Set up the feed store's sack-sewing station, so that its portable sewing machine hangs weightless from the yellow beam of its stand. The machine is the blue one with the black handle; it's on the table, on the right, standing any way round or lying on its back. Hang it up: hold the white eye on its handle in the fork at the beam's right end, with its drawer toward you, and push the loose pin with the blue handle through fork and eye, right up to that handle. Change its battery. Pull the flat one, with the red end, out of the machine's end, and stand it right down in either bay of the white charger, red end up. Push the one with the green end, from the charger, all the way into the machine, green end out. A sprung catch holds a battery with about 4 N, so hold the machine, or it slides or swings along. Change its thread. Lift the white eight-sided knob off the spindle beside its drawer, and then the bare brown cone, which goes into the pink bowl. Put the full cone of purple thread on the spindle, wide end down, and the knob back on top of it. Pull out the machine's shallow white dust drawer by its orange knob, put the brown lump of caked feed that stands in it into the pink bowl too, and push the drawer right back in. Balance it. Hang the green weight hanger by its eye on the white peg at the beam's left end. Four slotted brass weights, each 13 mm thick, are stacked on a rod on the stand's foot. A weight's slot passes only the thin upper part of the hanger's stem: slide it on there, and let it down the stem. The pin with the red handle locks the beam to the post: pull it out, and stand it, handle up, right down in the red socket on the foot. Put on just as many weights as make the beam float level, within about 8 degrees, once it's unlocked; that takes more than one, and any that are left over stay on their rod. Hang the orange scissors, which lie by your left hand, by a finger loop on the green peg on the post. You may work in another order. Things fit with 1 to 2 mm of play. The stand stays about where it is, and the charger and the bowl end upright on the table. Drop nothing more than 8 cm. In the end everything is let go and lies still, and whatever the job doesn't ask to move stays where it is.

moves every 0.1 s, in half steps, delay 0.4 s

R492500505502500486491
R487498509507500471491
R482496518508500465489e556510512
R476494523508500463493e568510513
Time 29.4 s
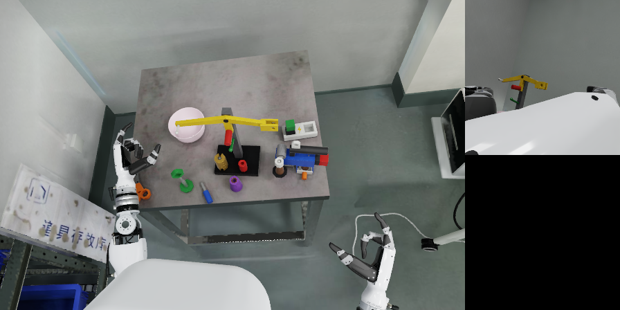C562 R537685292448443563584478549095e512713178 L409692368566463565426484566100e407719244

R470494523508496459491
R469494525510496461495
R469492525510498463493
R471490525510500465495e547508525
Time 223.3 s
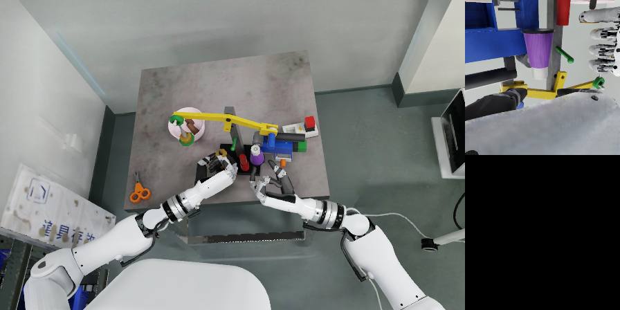C562 R493691337461496592408502461034e566698245 L462708356515520597599501485030e370686272

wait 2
L496480498500496500490
L492462499500492500490
L480440498502484500490
L468430497502476500490
L468432497502470500490
L474442501502468498490
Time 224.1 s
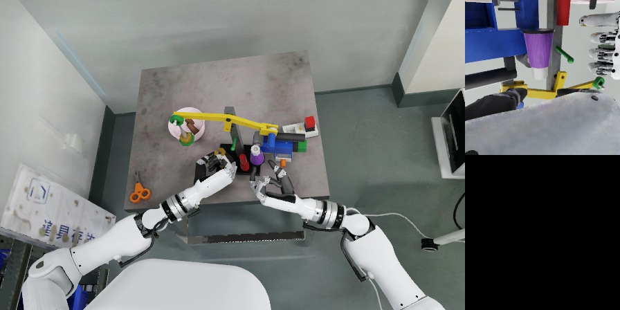C562 R493691337461496592408502461034e566698245 L461706356512520597599501487030e369685272

L484446502502468498490
L492446503502468498490
L496440502502470498490
L494436505502472498490
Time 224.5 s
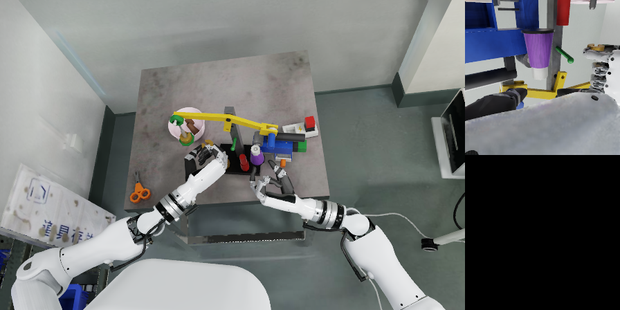C562 R493691337461496592408502461034e566698245 L454692357490519598599501510030e367682273

L487448507504480498490
L483464508504488498490
L487486505500494498490
L496494500
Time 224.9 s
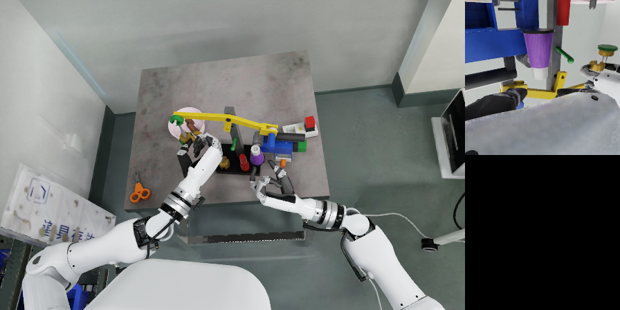C562 R493691337461496592408502461034e566698245 L450681358467519592594501534030e371683276

hold
hold
hold
L492500503
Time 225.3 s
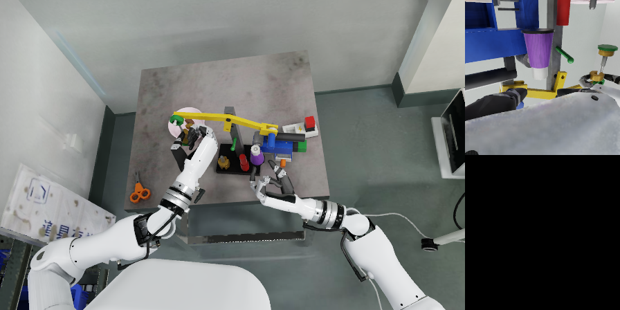C562 R493691337461496592408502461034e566698245 L448677359462519591592500538030e373682278

L485500506
L479500508
L477502510
L475502511
L477502510
L485510508
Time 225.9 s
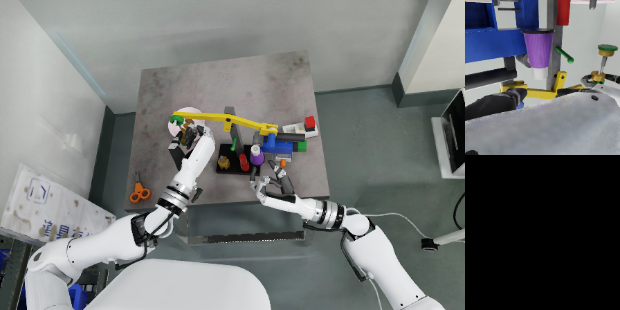C562 R493691337461496592408502461034e566698245 L446676360462518591592499538030e371681278

L494518503
L500524500
L502526500
L504526500
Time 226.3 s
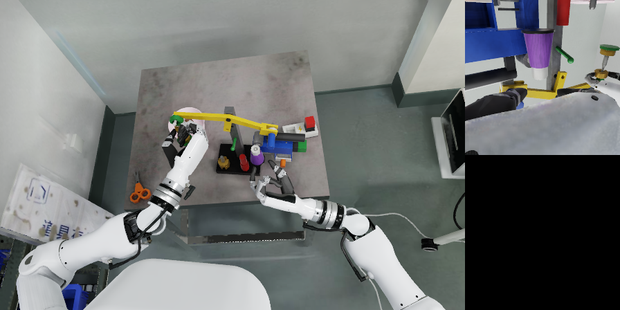C562 R493691337461496592408502461034e566698245 L442677362462518591592499538030e368680276

L504524500
L504520500
L502518500
L502518500
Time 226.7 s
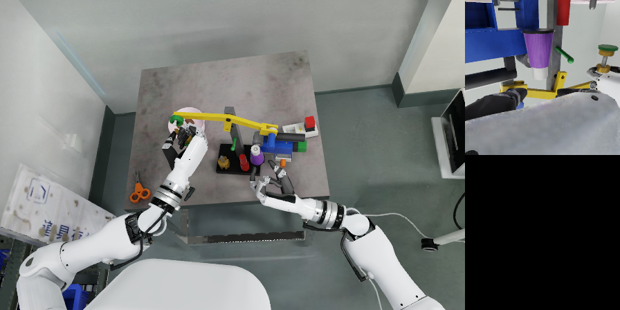C562 R493691337461496592408502461034e566698245 L441680362462518591592499539030e368681275

L504520500
L504518500
L504510500
L504504500
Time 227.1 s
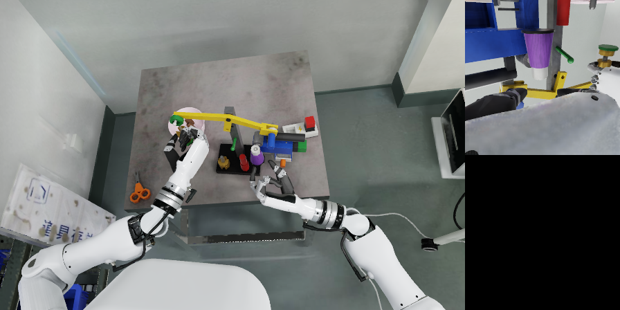C562 R493691337461496592408502461034e566698245 L441683362462518591592499539030e368683274

L504502500
L504502500
hold
hold
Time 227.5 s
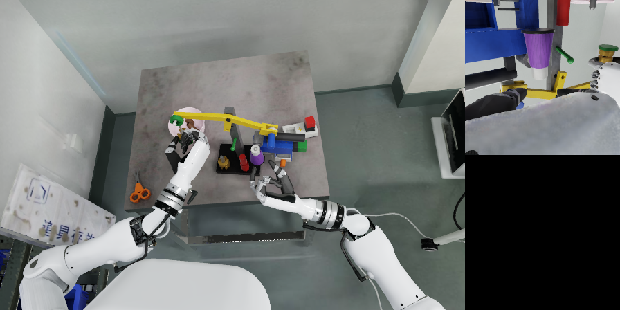C562 R493691337461496592408502461034e566698245 L441686362462519591592499539030e369683274

hold
hold
L500500500500500498522
L500500500500500498522
L500502500500500500518
L498502500500500500505
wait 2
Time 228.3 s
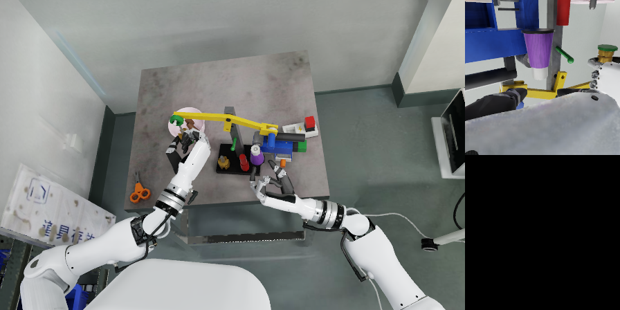C562 R493691337461496592408502461034e566698245 L442686362462519591592499538040e369684274

hold
hold
hold
hold
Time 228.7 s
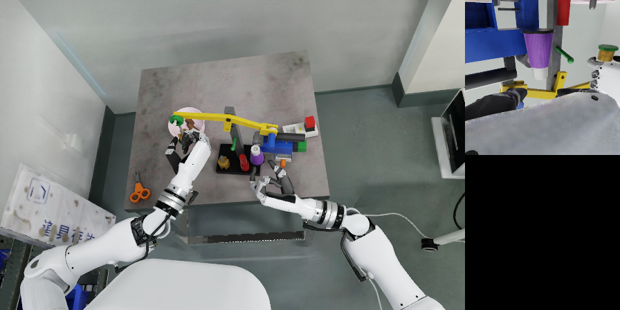C562 R493691337461496592408502461034e566698245 L442686362462519591592499538042e369684274

hold
L508496479
L516492460
L525500449498506500500
L529508451496512500500
L530532461494520501500
L533552468492526501500
L518542482492514501500
L515544490492514501496
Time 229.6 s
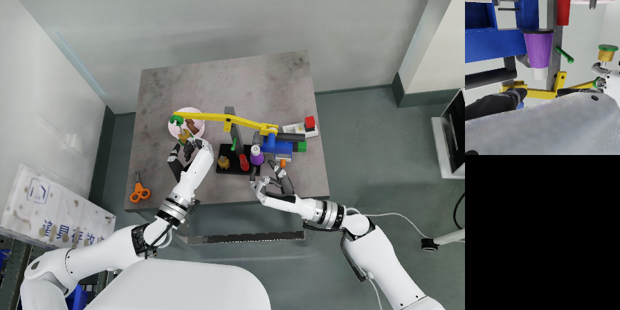C562 R493691337461496592408502461034e566698245 L446686354466520592594499535042e368685272

L525556491490524501500
L515552492492518503500
L513550495492518501500
L521556494492524501500
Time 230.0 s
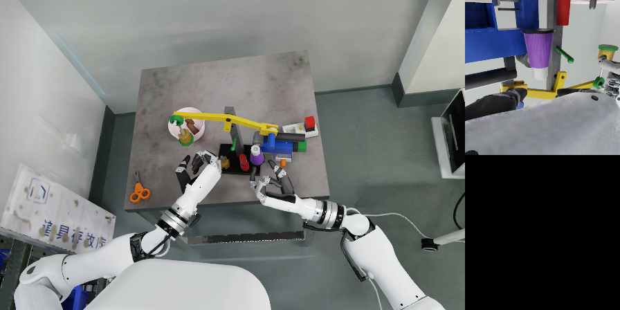C562 R493691337461496592408502461034e566698245 L451693349479524595598500521042e365685269

L514552497492518501500
L512542501494514501500
L516538502494514501500
L516536502494514501500
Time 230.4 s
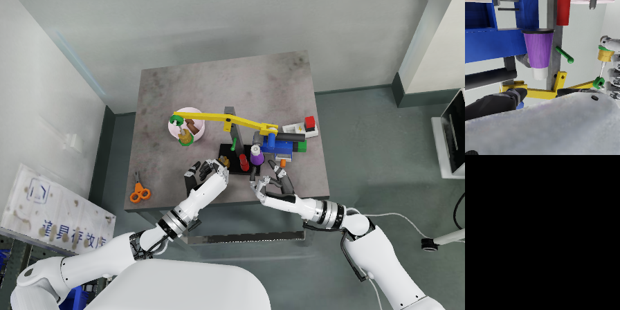C562 R493691337461496592408502461034e566698245 L455703348493529595600501507042e364685268

L514526502496512500500
L512520503496508500500
L511514505498506498500
L509510507e510510501
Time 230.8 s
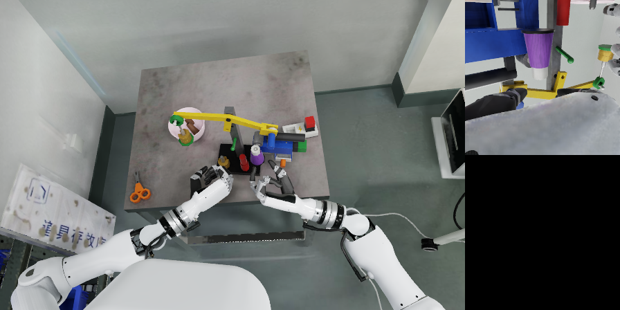C562 R493691337461496592408502461034e566698245 L458712348504533594600502496042e365685268

L507512509498504500500
L509512509
L507510509498504500500
L509504505
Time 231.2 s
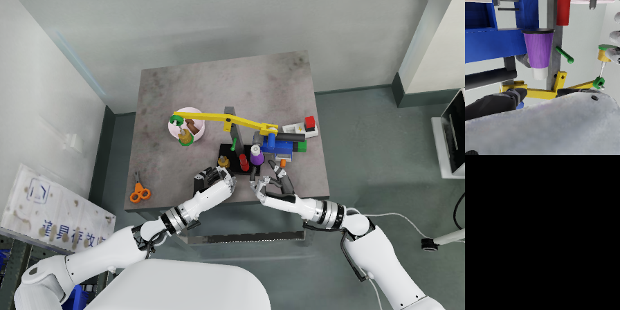C562 R493691337461496592408502461034e566698245 L460716349509535593599501490042e366686269

L504500504
L504500502
hold
L504498500
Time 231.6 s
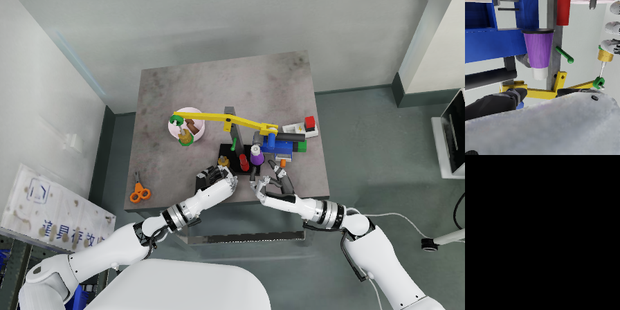C562 R493691337461496592408502461034e566698245 L460718350511536593599501488042e367687269

L504498498
L504498498
L504498500
hold
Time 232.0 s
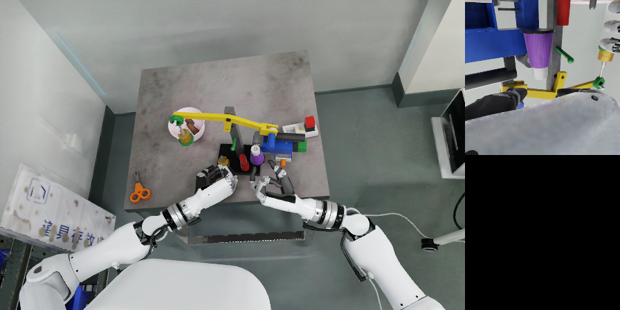C562 R493691337461496592408502461034e566698245 L460718351511536593599501487042e367687270

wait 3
L501506508
L502508516
L504506518
L503502512
L501500510
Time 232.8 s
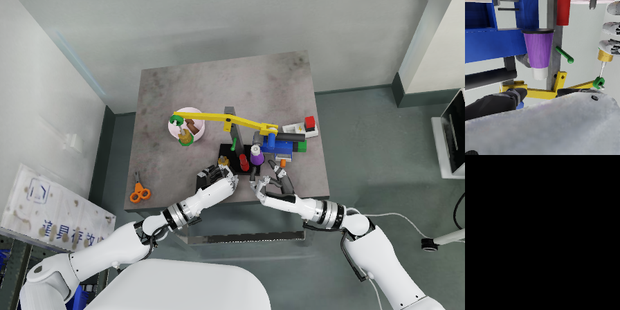C562 R493691337461496592408502461034e566698245 L461718351511536593599501487042e368687270

L501502514
L502502516
L502502516
L501500510
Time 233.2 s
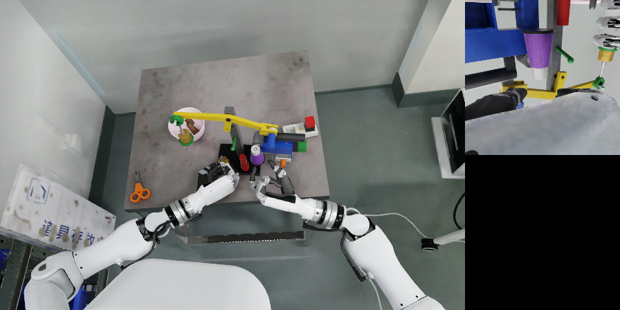C562 R493691337461496592408502461034e566698245 L461719353511536592599501487042e370688271

L501498506500500500460
L500498502500500500460
L498498502500500500474
L498498502500500500474
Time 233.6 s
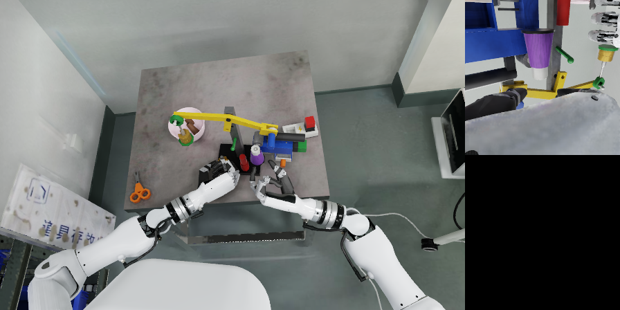C562 R493691337461496592408502461034e566698245 L462720356511536592599501487042e371688272

L498498502500500500474
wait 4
L500484502
L500468500
L500454500
L500454500
L500460500
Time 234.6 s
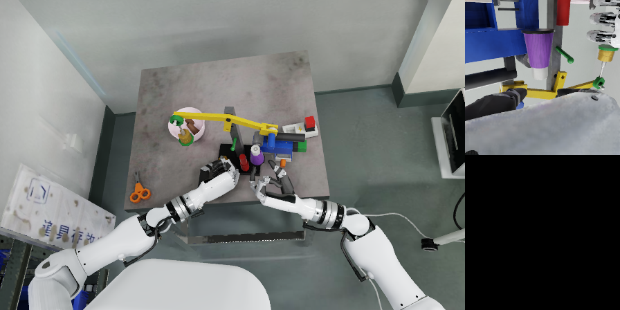C562 R493691337461496592408502461034e566698245 L462720356512537592599502487030e371687273

L500464500
L500476500
L500486500
hold
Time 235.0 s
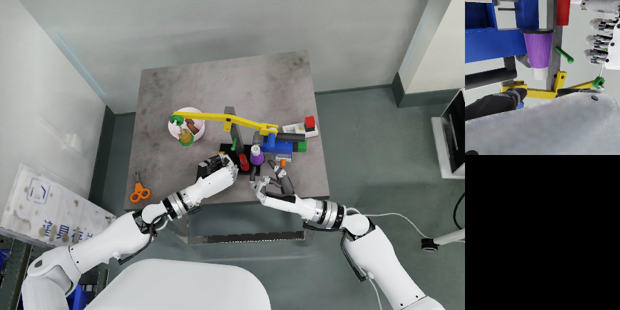C562 R493691337461496592408502461034e566698245 L462712356512537592599501487030e369685273

hold
hold
hold
L496484496
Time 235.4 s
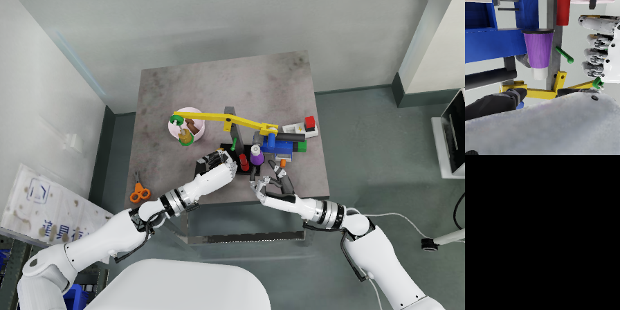C562 R493691337461496592408502461034e566698245 L462707357512537592599501487030e368682274

L489468495500498500490
L467446489502492500490
L450436479502490500490
L437430477502486502490
L433430477502484502490
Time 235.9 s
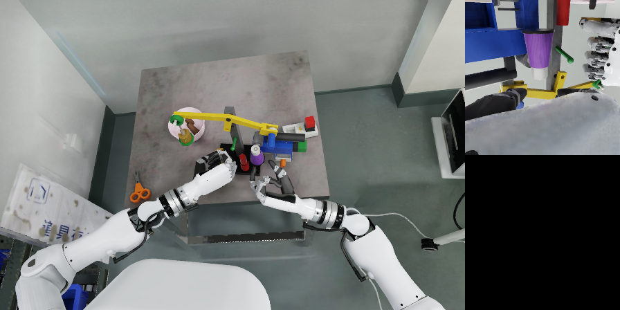C562 R493691337461496592408502461034e566698245 L461705356511537592599501488030e365680273

L434428485502484502490
L433426495502484502490
L443434512502486500490
L452446523502488500490
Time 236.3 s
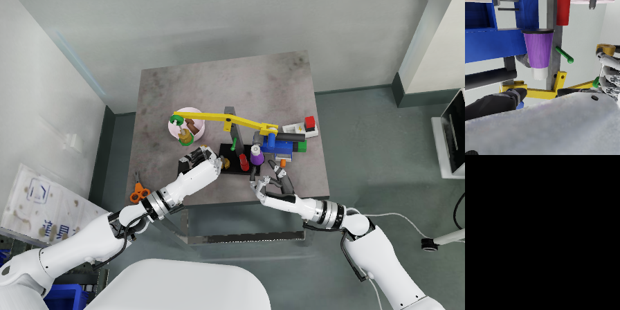C562 R493691337461496592408502461034e566698245 L450691352502536593600501497030e358673269

L474470521502492502490
L492486517502494502490
L502496516
L503496514
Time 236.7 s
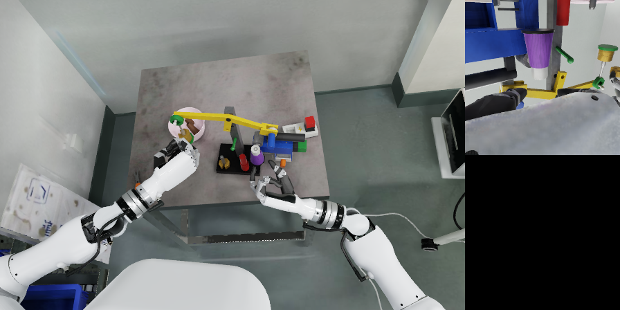C562 R493691337461496592408502461034e566698245 L438679353493536593600502507030e352666265

L503496508
L502498504
hold
hold
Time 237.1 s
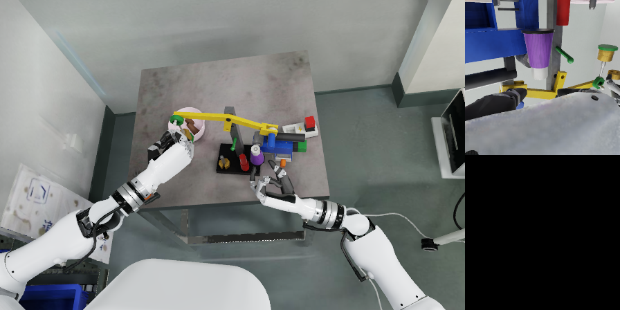C562 R493691337461496592408502461034e566698245 L437677356490535593599503510030e352664266

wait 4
L505500506
L509500513
L514500517
L516500518
L518502518
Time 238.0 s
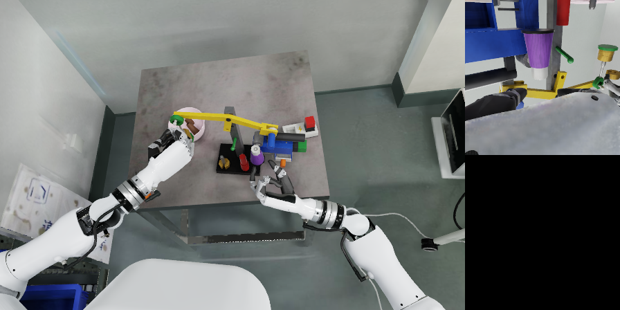C562 R493691337461496592408502461034e566698245 L437677357490535593599502510030e353665267

L518502518
L511508509
L504516502
L500522500
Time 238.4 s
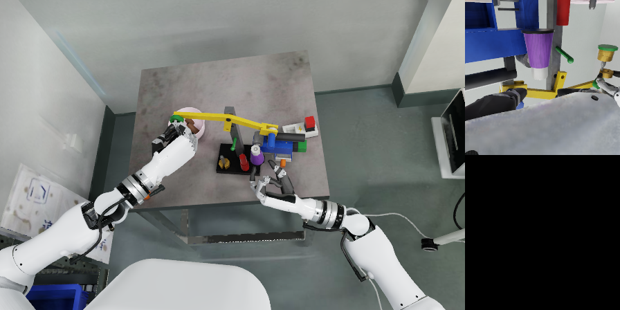C562 R493691337461496592408502461034e566698245 L440677361490535593599502510030e356666270

L500522500
L500518498
L500516498
L500518498
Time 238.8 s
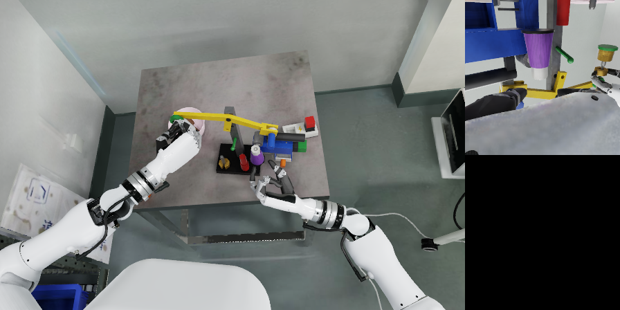C562 R493691337461496592408502461034e566698245 L442679362490535593599502510030e357668271

L500518500
L500512500
L500506498
hold
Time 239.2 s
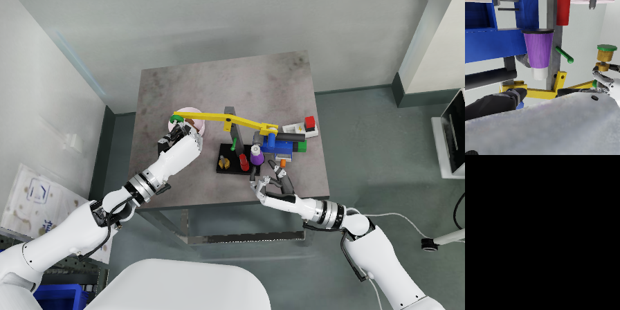C562 R493691337461496592408502461034e566698245 L441681362490535593599502510030e357669271

hold
hold
hold
L500512500
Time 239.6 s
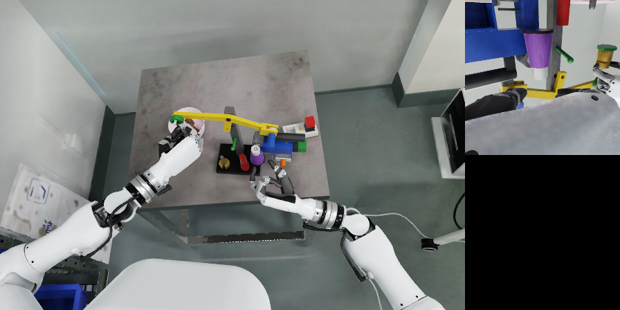C562 R493691337461496592408502461034e566698245 L442683362490535593600502510030e358669271

L500520500
L500518500
L502518500
L502516500
L502520500
L502518500
L500518500
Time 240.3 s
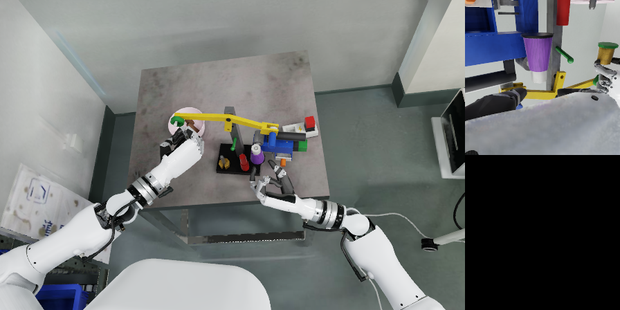C562 R493691337461496592408502461035e566698245 L441685362490535593599502510030e358670270

L502518500
L500514500
L502508500500500500522
L500504500500500500522
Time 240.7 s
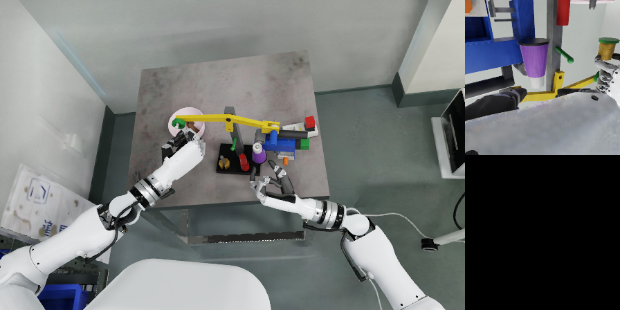C562 R493691337461496592408502461035e566698245 L442688362490535593600502510030e358672270

L500504500498500500518
L500504500498500500505
hold
hold
